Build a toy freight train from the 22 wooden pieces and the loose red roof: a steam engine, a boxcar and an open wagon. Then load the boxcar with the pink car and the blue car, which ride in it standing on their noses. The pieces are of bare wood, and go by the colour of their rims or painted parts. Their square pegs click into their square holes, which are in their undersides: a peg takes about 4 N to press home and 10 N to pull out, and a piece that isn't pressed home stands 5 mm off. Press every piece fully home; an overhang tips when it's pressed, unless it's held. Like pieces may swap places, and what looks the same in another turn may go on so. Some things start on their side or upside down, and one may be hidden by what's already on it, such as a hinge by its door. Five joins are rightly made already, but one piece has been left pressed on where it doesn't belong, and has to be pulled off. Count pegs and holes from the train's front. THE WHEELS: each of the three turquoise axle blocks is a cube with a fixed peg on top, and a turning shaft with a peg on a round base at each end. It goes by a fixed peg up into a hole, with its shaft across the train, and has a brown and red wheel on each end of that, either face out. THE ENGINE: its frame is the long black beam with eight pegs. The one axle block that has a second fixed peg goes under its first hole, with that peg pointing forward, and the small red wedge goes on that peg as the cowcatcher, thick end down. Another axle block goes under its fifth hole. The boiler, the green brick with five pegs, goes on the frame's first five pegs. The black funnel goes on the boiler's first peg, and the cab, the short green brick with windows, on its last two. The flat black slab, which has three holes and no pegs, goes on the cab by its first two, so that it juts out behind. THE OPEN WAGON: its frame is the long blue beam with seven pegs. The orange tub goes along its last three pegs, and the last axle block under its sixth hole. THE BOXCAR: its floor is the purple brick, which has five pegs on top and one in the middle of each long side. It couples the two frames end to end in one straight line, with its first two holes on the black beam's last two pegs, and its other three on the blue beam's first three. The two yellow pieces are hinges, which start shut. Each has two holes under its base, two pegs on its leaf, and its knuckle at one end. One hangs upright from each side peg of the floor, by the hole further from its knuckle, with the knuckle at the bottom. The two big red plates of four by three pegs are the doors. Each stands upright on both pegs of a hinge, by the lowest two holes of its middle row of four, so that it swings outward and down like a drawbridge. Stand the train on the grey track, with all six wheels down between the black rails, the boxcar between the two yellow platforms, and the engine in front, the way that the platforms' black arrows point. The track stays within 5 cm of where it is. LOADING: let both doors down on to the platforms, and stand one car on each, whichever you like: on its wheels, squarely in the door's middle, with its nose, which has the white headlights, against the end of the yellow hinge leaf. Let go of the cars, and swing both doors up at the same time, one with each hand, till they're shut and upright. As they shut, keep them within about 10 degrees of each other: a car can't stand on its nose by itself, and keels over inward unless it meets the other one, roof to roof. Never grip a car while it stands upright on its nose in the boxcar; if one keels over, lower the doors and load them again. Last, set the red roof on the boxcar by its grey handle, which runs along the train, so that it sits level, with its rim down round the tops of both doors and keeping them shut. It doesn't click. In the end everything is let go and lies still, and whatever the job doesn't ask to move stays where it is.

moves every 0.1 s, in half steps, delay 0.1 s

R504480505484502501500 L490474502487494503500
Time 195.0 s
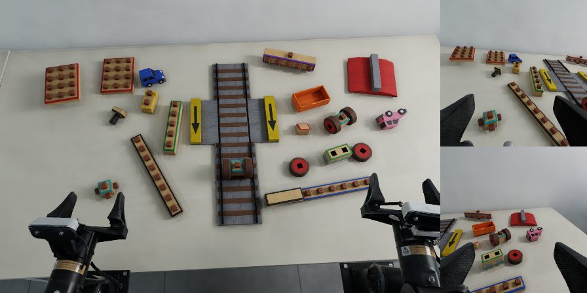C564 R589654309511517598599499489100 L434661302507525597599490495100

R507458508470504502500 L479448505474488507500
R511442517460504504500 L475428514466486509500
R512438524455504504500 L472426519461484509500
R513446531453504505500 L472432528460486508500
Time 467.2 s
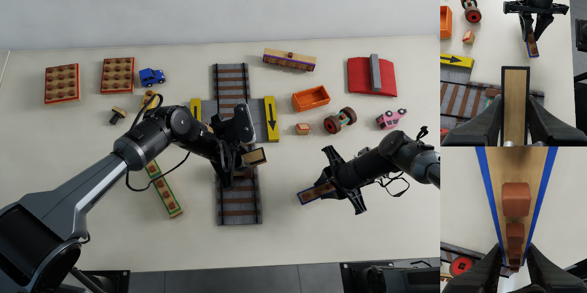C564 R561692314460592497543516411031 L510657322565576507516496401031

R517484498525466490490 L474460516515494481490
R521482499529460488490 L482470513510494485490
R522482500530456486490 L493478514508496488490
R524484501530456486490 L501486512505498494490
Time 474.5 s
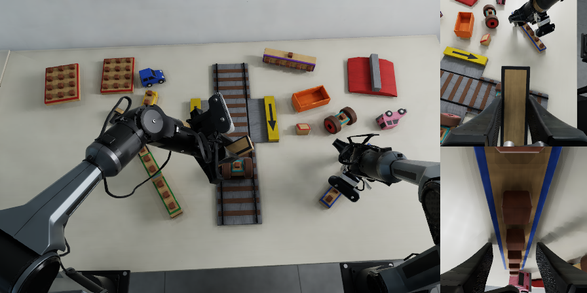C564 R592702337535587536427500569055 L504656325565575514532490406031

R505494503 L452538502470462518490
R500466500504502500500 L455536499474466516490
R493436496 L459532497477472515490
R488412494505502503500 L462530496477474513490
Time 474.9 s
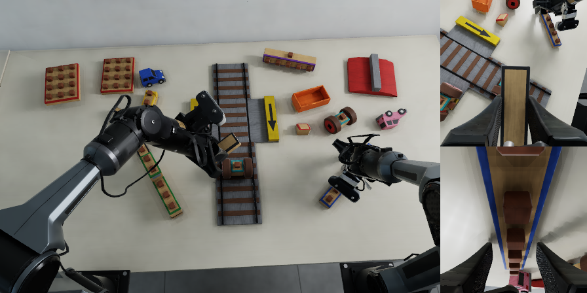C564 R592700337534587537427500569055 L498659327556581517551482416031

R491428495 L470526493483482511490
R478438507515506510500 L464528495482478513490
R466442518528512519500 L457532496478472516490
R455438526537514528500 L447536498476462517490
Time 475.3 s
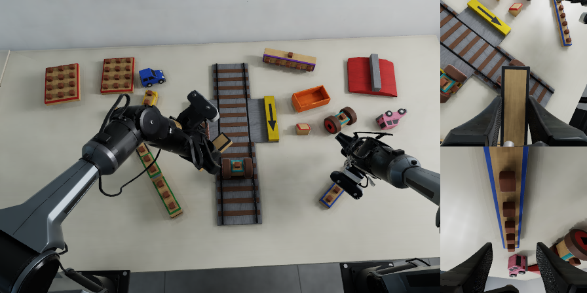C564 R589690337532586541429493570055 L493662328550585517562479425031

R448440527539516534500 L445536498475458518490
R444442525535514536500 L443536497476458519490
R443446523534512538500 L443534497477458518490
R441448519531512541500 L442534499479456519490
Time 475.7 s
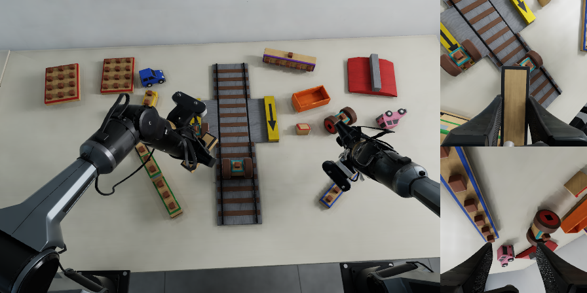C564 R580682342520581555439466572055 L486665329539590519580477444031

R438448515530512542500 L439532500481456519490
R437448513527512543500 L439532500484454519490
R436448510525512547500 L437530499484454519490
R435450509523510548500 L437528499485454517490
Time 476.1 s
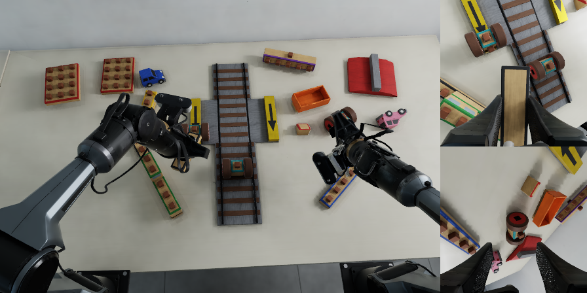C564 R570676344506575565455444569055 L478668331528594521592480468031

R434450506520510549500 L437526499486454518490
R434450502517508549500 L437526499488454519490
R433450499516508551500 L436524498490454520490
R430452496511506553500 L435522500491452518490
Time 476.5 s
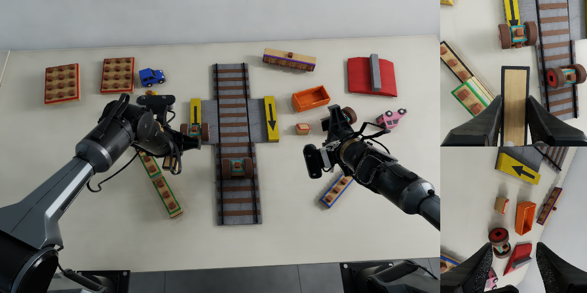C564 R559670345491569572475429565055 L470669332516596523599485493031

R429454493508506554500 L435520500492452516490
R430456491506506553500 L435518500494452517490
R429458488503506555500 L435518500495452518490
R431460485499506554500 L435516500498452517490
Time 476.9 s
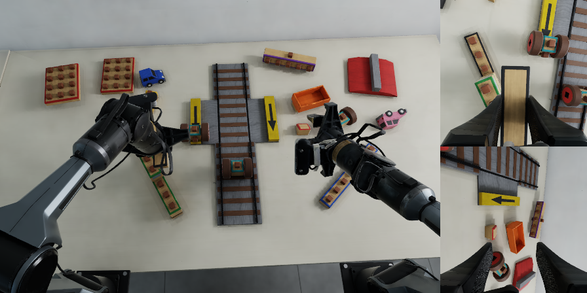C564 R546665343473562573501424565055 L460670334503597526597491523031

R432462483498504553500 L435516500498452517490
R432466479493502553500 L439520500501454516490
R431468478490502554500 L444524500501456516490
R430470475486502553500 L465542493498472512490
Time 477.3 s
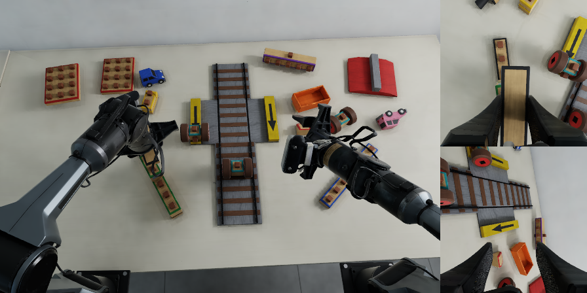C564 R537662341460558571518429568055 L453670335492596527590495544031

R431472473482502552500 L485556490497486510490
R434478471479502550500 L496546491496496507490
R435484469475500548500 L498530495497498505490
R435492469473498544500 L496516498
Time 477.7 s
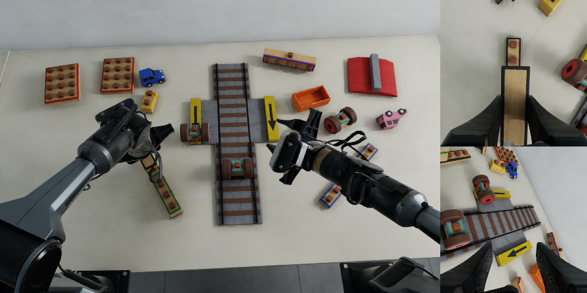C564 R526660336446552566537445575055 L452676334489596526586497550031

R436496467469498543500 L495512497499502506490
R439498466468498540500 L493512496499502506490
R441498465467498537500 L493512496497502505490
R458494476478498525500 L494512495497502505490
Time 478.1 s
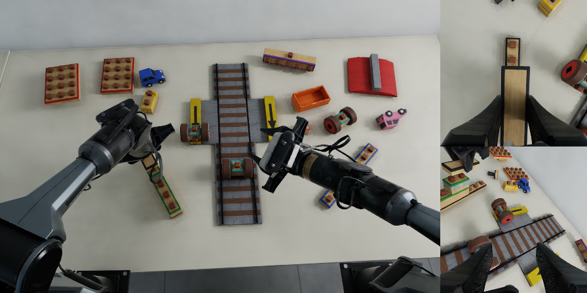C564 R516661330434551555546469583055 L452676334489596526586497550031

R464496479480500521500 L494512495497502505490
R467498481481500519500 L494512495497502505490
R466498483481500519500 L494512495497502505490
R474494489485500517500 L495512497497502505490
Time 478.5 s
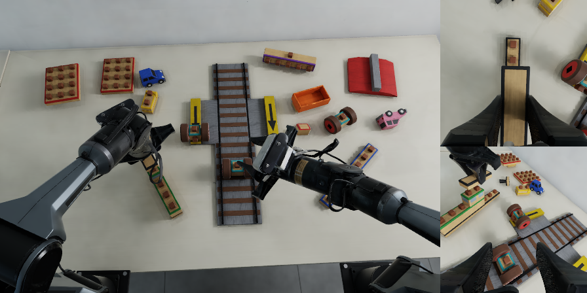C564 R510664326429551548548485587055 L452676334488596526586497550031

R480494492486500513500 L495510497497502505490
R482494495490500511500 L496506498
R482496495491500509500 L498504499
R481494497493500510500 L498506499
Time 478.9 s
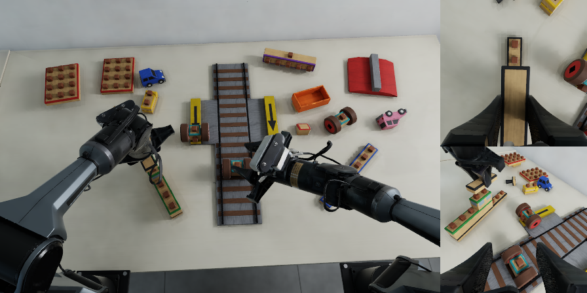C564 R508666324427552544548494587055 L451677334487596526587498550031

R481494497493500510500 L498506499
R481492497493500510500 L498504499
R486488502495500509500 L498504499
R489484503499500506500 L498504499
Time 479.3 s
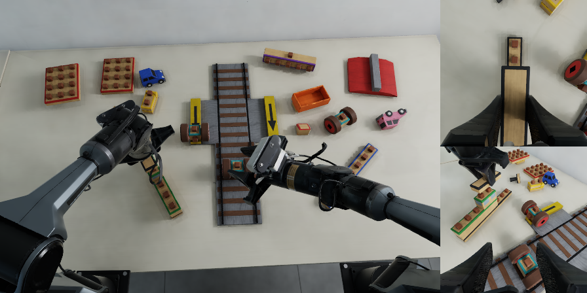C564 R506668323426553541548500587055 L451677334487596525587498550031

R491480504503500506500 L498504499
R493480505504500505500 L498504499
R495482506504500505500
R495482506504500505500
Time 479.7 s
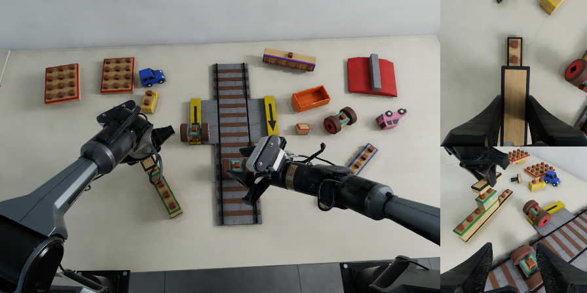C564 R506668323426553541548501587055 L451677334487596525587499549031

R495482506504500505500
R495482506504500505500
R495482506504500505500
R495482506504500505500
R495484506
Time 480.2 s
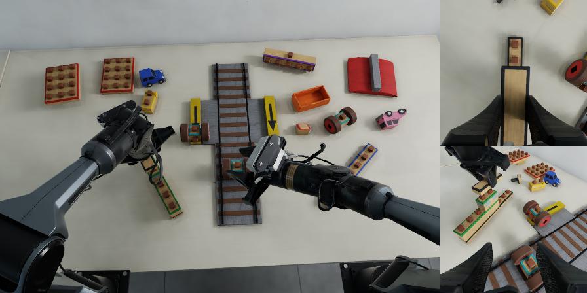C564 R506667323425552541548501588055 L451677334487596525587499549031

R497486505
R499490502
R499494502
R500494500
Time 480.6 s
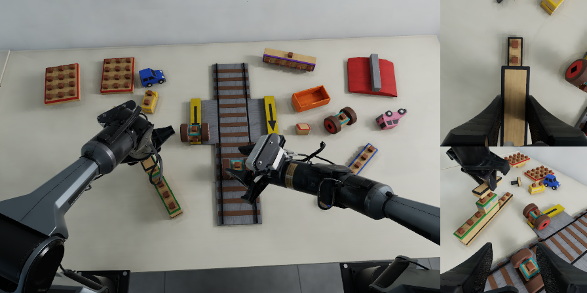C564 R505666323425551541548501588055 L451677334486596525587499549031

R500494500
R500494500
R500494500
R500494500
R500494500
R500494500
R500494500
R500494500
R498494499 L502504496
R498494499 L505510496498498499490
R500494500 L505512496
R499494502 L505510498
R499494502 L504506500
R500494500 L506504501
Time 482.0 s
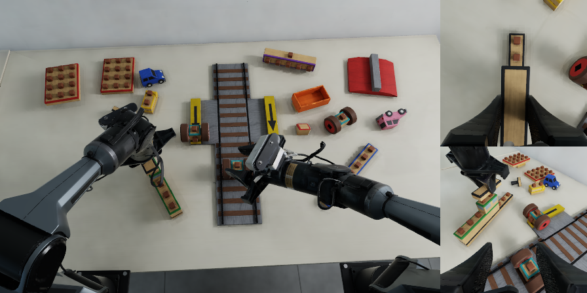C564 R505666323425551541548501588055 L452679333486596523586501550031

R500496500 L504504502
R502496501 L504502502
R502496501 L504502505
R500496500 L503500506
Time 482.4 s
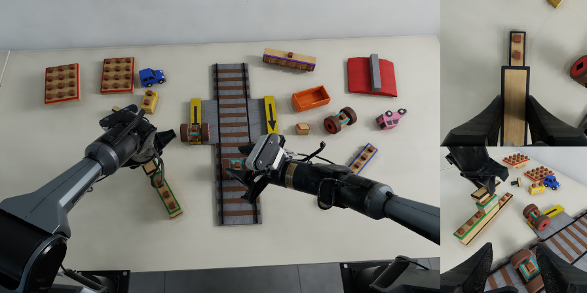C564 R505666323425551541548500588055 L452680332486596523586501551031

R500496500 L503500506
R500496500 L503500506
R500496500 L503500506
R500496500 L503500506
R502496501 L503498506
R500496500 L503498504
R500496500
R500496500
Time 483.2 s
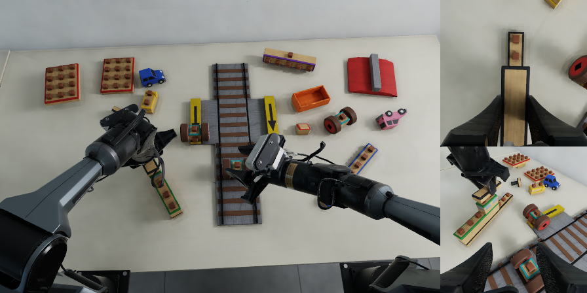C564 R505666323425551541548500588055 L452679333486596524586499550031

R500496500
R500496500
R500496500
R502496501 L501498503
R502496501 L501496503
R500496500 L501498503
R500496500 L501498503
R500496500
R500496500
R500496500
R500496500
R500496500
R500496500
R500496500
R500496500
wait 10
L500502500
L500504500
L500504500
L500506500
L501506498
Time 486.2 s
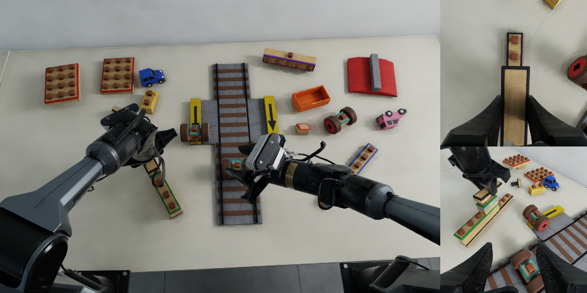C564 R505666323424551541548500588055 L452680333486596524586500550031

L501508498
L501510498
L500510496
L501510494
L503508495497498501490
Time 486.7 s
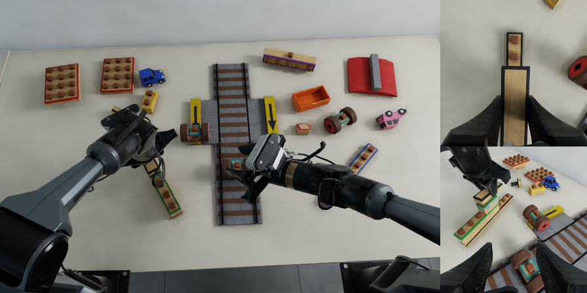C564 R505666323424551541548500588055 L452681333486596524587500550031

L503508495
L503506495
L502502496
L502502496
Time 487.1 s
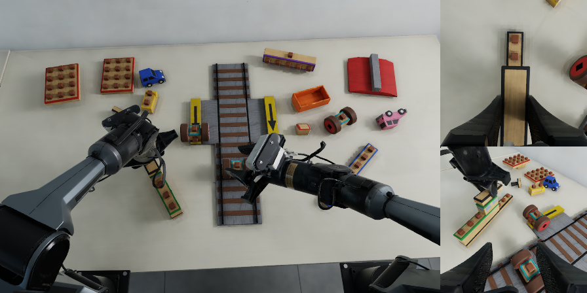C564 R505666323424551541548500588055 L453681333486596524586500550031

L502502496
L502502496
L502502496
L502502496
L502502496
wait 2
L496514491496500500490
L488526485492498503490
L483548468484496505490
L478570451473496509490
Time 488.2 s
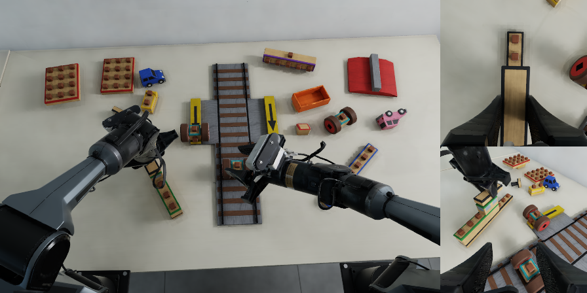C564 R505666323424551541548500588055 L453682333486596523586501550031

L476572447471496508490
L477562452476496508490
L479558453476496508490
L479556453478496507490
L478556455478496507490
L486530475489498503490
L492506494500498500490
L494498499500500500490
L495492502503500499490
L496492500
L496490500
L494490499
L496492500
L495490502
L496490500
L495492502
L495490502
L496490503
L497490501
L496490500
L495490502
L495490502
L495490502
L496490500
L496492500
L497492501
L497492501
L497492501
R498518481501486498500 L497496501503500499525
R498536461504470497500 L500500500503502499525
